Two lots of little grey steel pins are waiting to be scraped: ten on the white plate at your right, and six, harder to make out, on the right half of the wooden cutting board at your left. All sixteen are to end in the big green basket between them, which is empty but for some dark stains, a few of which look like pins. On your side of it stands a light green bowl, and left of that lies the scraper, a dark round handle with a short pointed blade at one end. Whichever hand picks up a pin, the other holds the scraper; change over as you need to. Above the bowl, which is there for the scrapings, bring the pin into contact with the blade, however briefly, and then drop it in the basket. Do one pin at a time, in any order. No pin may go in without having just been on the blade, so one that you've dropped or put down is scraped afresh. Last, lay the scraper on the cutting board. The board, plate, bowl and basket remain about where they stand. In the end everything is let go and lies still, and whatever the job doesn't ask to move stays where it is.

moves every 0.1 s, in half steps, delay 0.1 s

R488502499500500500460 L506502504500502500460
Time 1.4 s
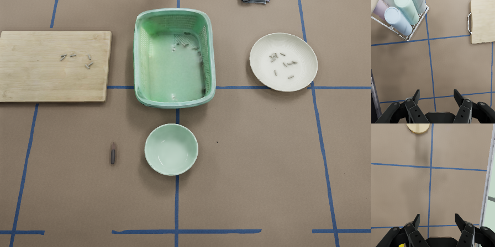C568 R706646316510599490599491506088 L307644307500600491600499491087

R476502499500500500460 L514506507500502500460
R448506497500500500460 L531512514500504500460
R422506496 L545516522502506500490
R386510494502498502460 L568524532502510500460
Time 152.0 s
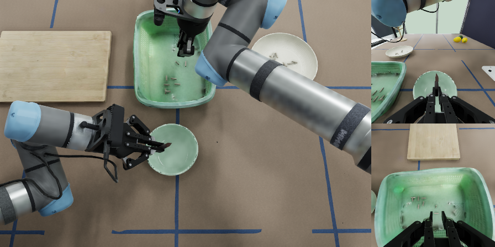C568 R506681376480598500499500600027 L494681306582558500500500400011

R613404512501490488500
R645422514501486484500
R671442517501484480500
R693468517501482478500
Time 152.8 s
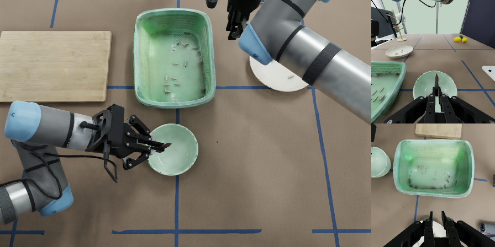C568 R541669380493600500487499599027 L494681306582558500500500400011

R697576519503482486500
R681598518505484490500
R665616517506484494500
R637618512506488496500
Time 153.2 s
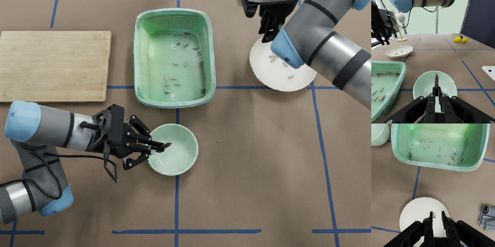C568 R567678383499600501479498598027 L494681306582558500500500400011

R613614510504490498500
R578592506502492500500
R552572503
R530550498
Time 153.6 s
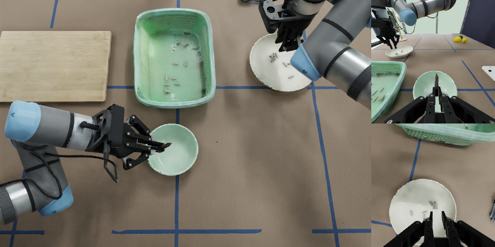C568 R579690384500600503475497597027 L494681306582558500500500400011

R516532497
R508520496
R504514496
R502510494
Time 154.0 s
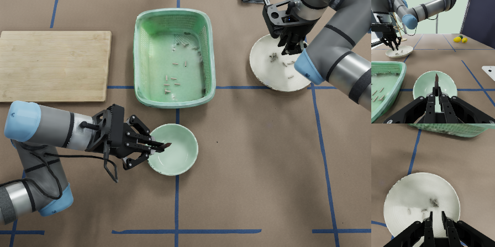C568 R581693385500600503474497597027 L494681306582558500500500400011

R500506496
R500504496
R500504496
R500502496
R500502496
R500502496
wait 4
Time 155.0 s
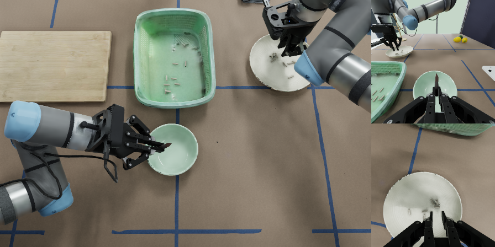C568 R581694384500600503474497597027 L494681306582558500500500400011

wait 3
R500502502500504500500
R498506500500506500500
R496512500500510500500
R492516500500514500500
R490520501502514500500
R490522501502514500500
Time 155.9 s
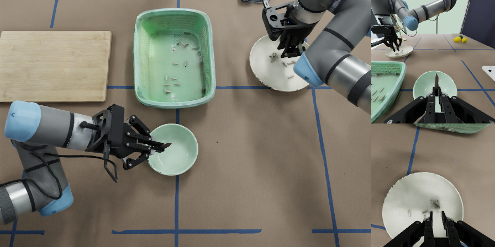C568 R581696384500600503478497598027 L494681306582558500500500400011

R492518500502510500500
R494516502500508500500
R494510502
R496506502
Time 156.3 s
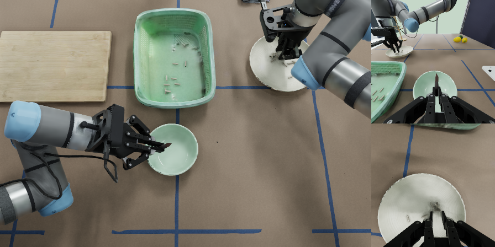C568 R580698384500600503483497598027 L494681306582558500500500400011

R496504502500500500474
R496502500500500500474
R496500500500500500474
hold
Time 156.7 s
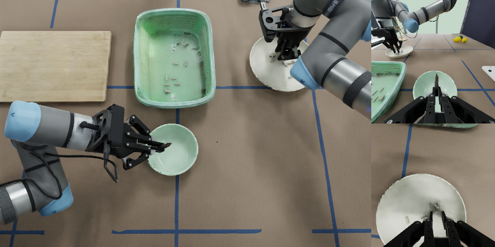C568 R580698384501600503483497599016 L494681306582558500500500400011

R498498500500500500484
R498498502500500500484
R498500502500500500484
R498488500
R498478498
R489456483500500504490
R480434467500502506490
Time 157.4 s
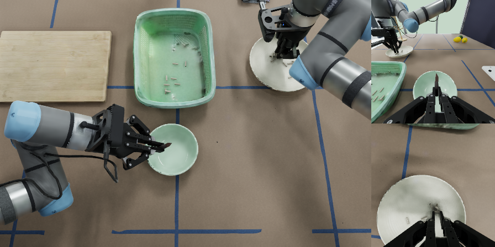C568 R579698383500600503483497599016 L494681306582558500500500400011

R462412436501504512490
R445396407499508516490
R425390376499510522490
R410388353497510524490
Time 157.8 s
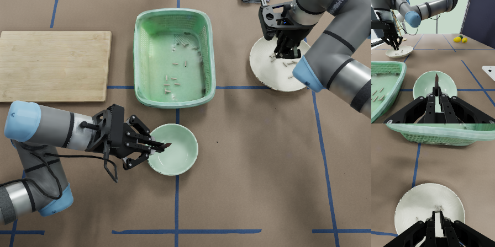C568 R574687375495600503486496599016 L494681306582558500500500400011

R393400336498510528490
R384410330496512532490
R370432327496510534490
R358452330496510538490
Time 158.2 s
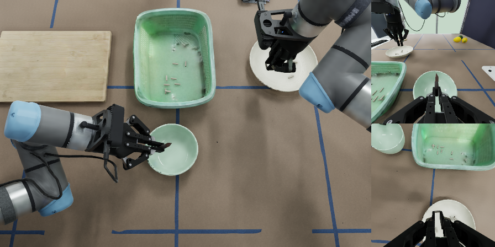C568 R561676356484599502491496600016 L494681306582558500500500400011

R346472330496510540490
R338488333494508542490
R335498333494508544490
R333502333495508546490
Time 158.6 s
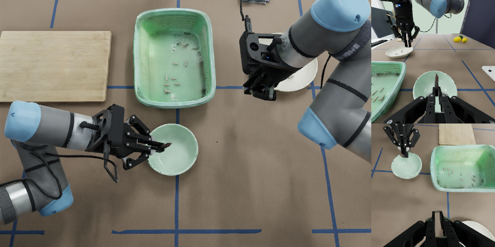C568 R542673336467595502495497600016 L494681306582558500500500400011

R333506339494508544490
R333508343494506542490
R342510363494506536490
R349512380494504530490
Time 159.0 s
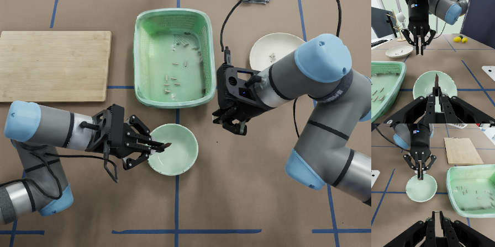C568 R525674319453588501499498600016 L494681306582558500500500400011

R371512411495502522490
R390512436497502514490
R418508460498502508490
R439506477
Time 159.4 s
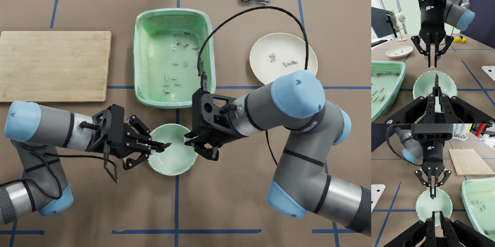C568 R508675307444583500500500600016 L494681306582558500500500400011

R459504488
R472502496
R484500499
R490500501
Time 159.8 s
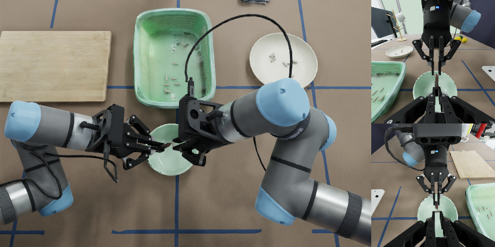C568 R502676305443582500501500600016 L494681306582558500500500400011

R494498500
R496498500
R496498500
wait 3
R502496504
R508494506
R516486529502498498490
R525478553502498496490
R529466599502500492490
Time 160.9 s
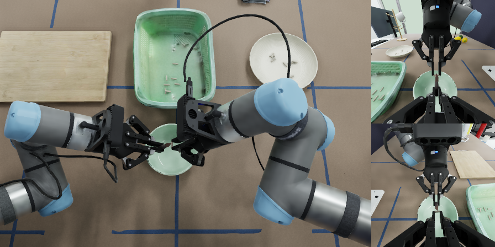C568 R503676307444583500501500600016 L494681306582558500500500400011

R530456637501500488490
R527458671501500482490
R523460695501500476490
R521484705500500472490
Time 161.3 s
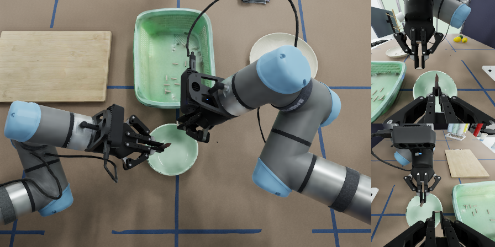C568 R506672323448586500500500600016 L494681306582558500500500400011

R517504707500500468490
R517536703500500464490
R517560697500500460490
R516572679500500460490
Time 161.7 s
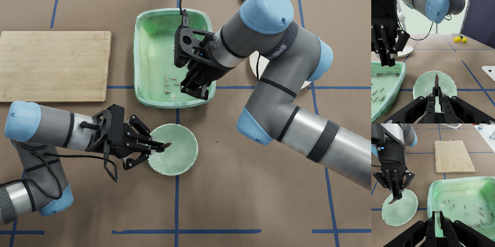C568 R508674347461592500500500600016 L494681306582558500500500400011

R515574663500500462490
R513562631500500468490
R512548604501500476490
R508530570501500484490
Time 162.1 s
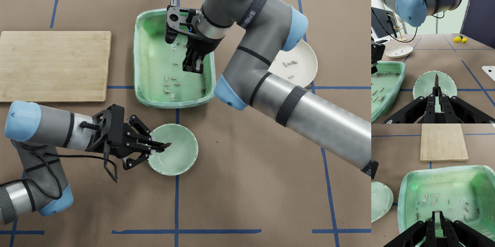C568 R509683365475597500500500600016 L494681306582558500500500400011

R506516544501500490490
R505508526
R503502514
R503498510
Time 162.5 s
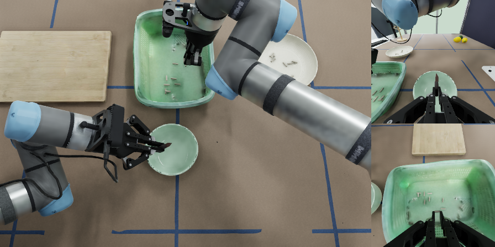C568 R510685369479598500500500600016 L494681306582557500500500400011

R502496506
R502496506
R502496506
R502496506
R502496506
R502496506
R502496506
R500496504
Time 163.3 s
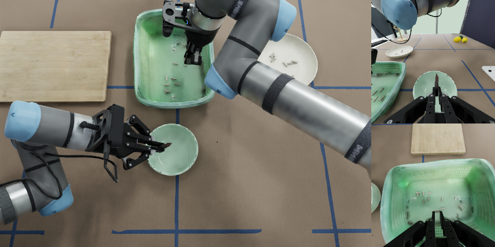C568 R510685370479598500500500600016 L494681306582557500500500400011

hold
hold
hold
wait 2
R500500498498500500514
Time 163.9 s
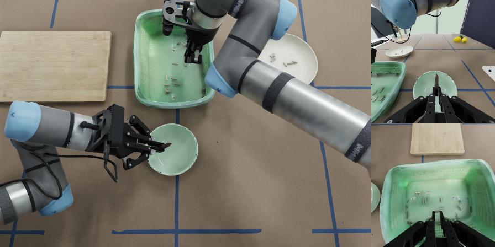C568 R510685371479598501500500600016 L494681306582558500500500400011

R500500498498500500510
R508488498500498500510
R516478499500498498510
R536448498502494496507
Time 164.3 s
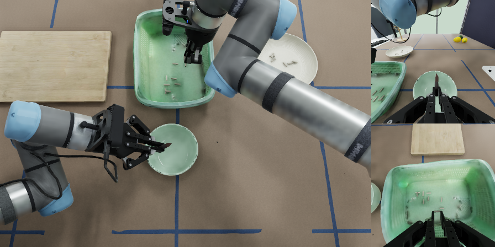C568 R510684370479598500500500600023 L494681306582558500500500400011

R556426497502492494500
R590412495501488490500
R618404493501482488500
R652422492503478484500
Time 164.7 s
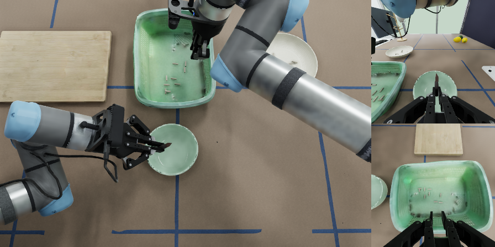C568 R516677370482598500497499600026 L494681306582558500500500400011

R678442490503474482500
R698468487503470480500
R712486486503468478500
R718508488501466478491
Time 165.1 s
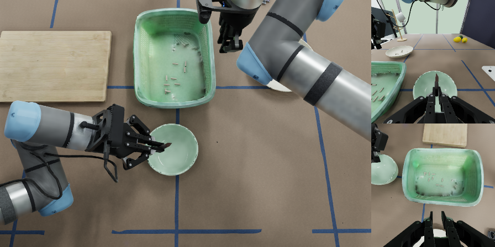C568 R538668369490599500485498599026 L494681306582558500500500400011

R720524488501466478491
R714550488497468478491
R706572487495468480490
R690596487491472484500
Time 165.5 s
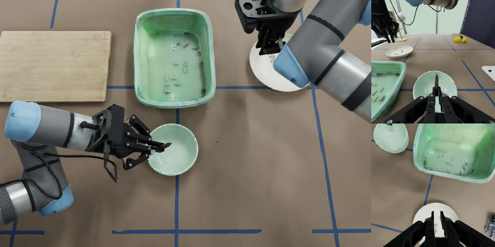C568 R561671368498600499473500596018 L494681306582558500500500400011

R674614488491474486500
R646616490491478490500
R620614491492482492500
R584592493494488494500
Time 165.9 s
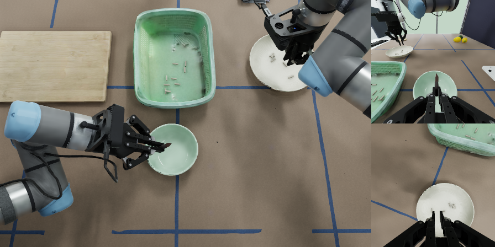C568 R583685367504600496461506592016 L494681306582558500500500400011

R554572495496492496500
R532550496
R516532495
R508520496
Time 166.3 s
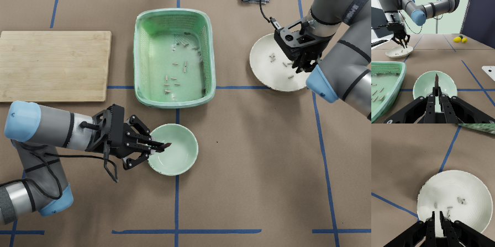C568 R589692367506600495459507591016 L494681306582558500500500400011

R504512496
R502508496
R502508496
R502506496
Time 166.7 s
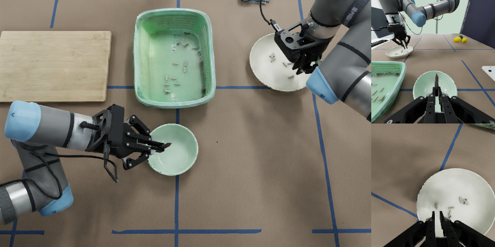C568 R590693367506600494458508591016 L494681306582558500500500400011

R502504496
R502502498
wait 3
R500504498
R498506498
R496512496
R494518494502500502500
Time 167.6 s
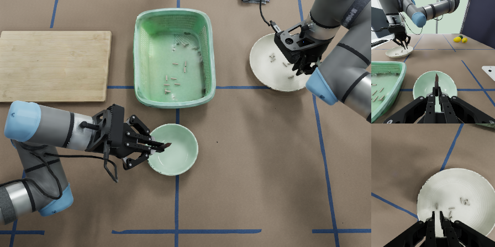C568 R590694367506600494458508590016 L494681306582558500500500400011

R492522494
R490524497
R494522496
R496518498
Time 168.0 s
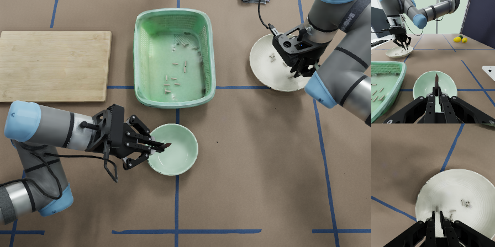C568 R589696366506600495458507590016 L494681306582558500500500400011

R496512498
R496508500
R496504500500500500484
R496502500500500500484
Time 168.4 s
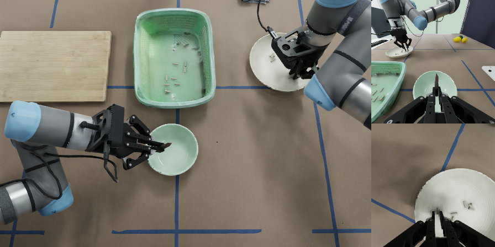C568 R589698366506600495458507591016 L494681306582558500500500400011

R496500500500500500484
hold
R498498500500500500495
hold
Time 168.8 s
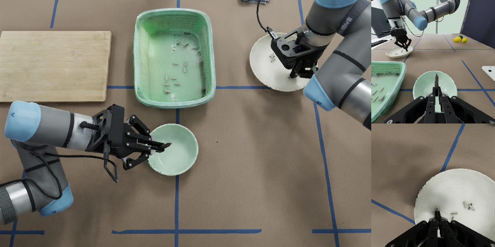C568 R589698366506600495458507591004 L494681306582558500500500400011

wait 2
R498490500
R496478500
R485456487500504504497
R477436475500508506497
R457414448501514512497
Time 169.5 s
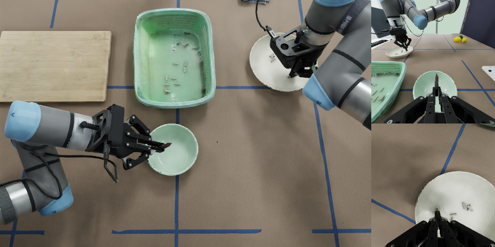C568 R587695365505600495458507591004 L494681306582558500500500400011

R436398425501520518497
R412390401501526524497
R395388382502532528497
R377402369500534532497
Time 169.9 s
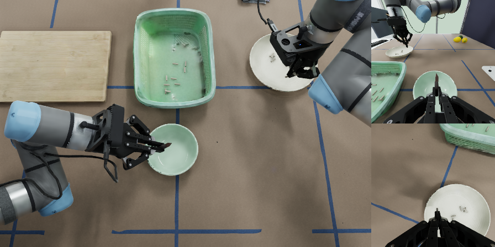C568 R579683356497600496466503594004 L494681306582558500500500400011

R364414363500534534497
R350440364498530538497
R338460365498528540497
R328482367496526544497
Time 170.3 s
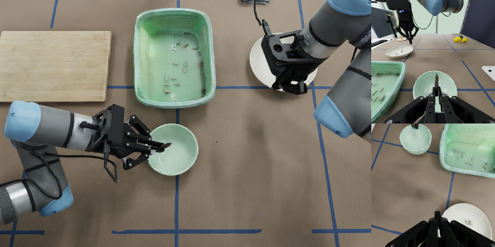C568 R562674340482598497479499598004 L494681306582558500500500400011

R321496370495524546497
R317504372495524548497
R315510372493524548497
R317512376493522546497
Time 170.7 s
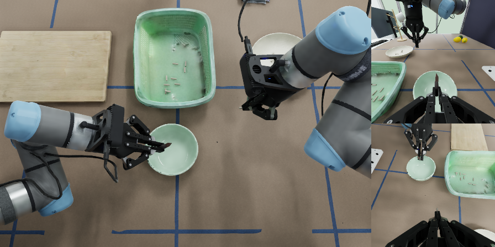C568 R540673325463593499490497599004 L494681306582558500500500400011

R319516382492520544497
R332516397494516536497
R343516411494512530497
R370516433495508520497
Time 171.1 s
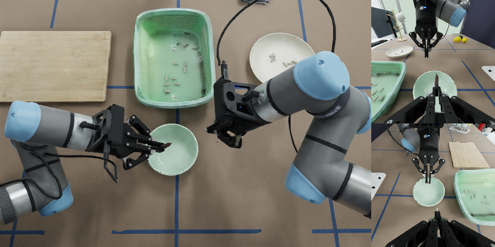C568 R519675311448585500498499600004 L494681306582558500500500400011

R393516452497506512497
R422512470498504508497
R443510481
R463506490
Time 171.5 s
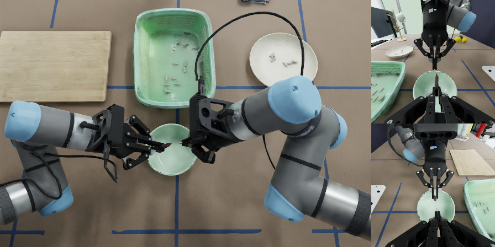C568 R507677306443582500500500600004 L494681306582558500500500400011

R476504495
R486502499
R492502500
hold
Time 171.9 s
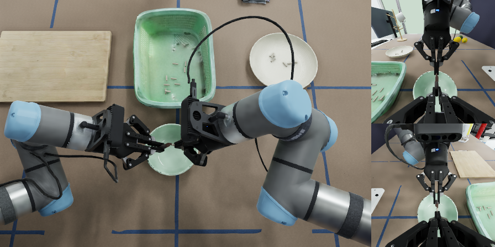C568 R504677305443582500500500600004 L494681306582558500500500400011

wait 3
R504498504
R510496505
R518488529500500496497
R525480553
R527466599499500490497
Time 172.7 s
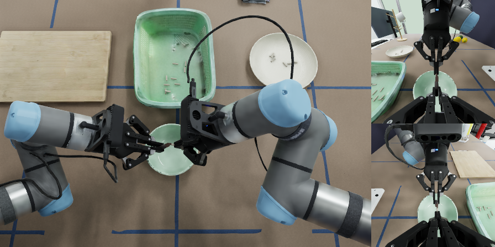C568 R504677307443582500500500600004 L494681306582558500500500400011

R523454635501500486497
R518456671501500480497
R513458696501500476497
R505482704500500472497
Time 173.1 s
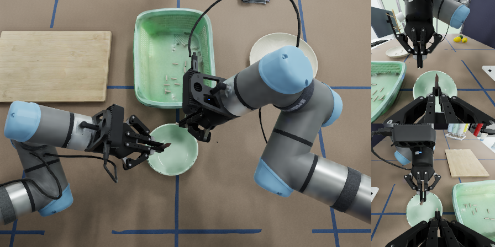C568 R507672323448586500500500600004 L494681306582558500500500400011

R499502706500500468497
R495534701500500464497
R491560695500500460497
R490572679500500460497
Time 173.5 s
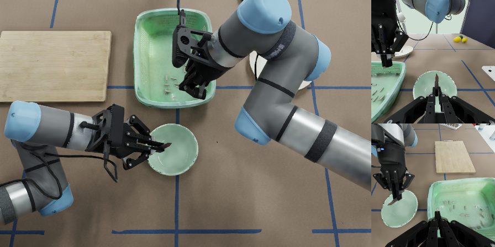C568 R506673344459591500500500600004 L494681306582558500500500400011

R489578663500500462497
R493564631500502468497
R496552602499502474497
R500534568499502484497
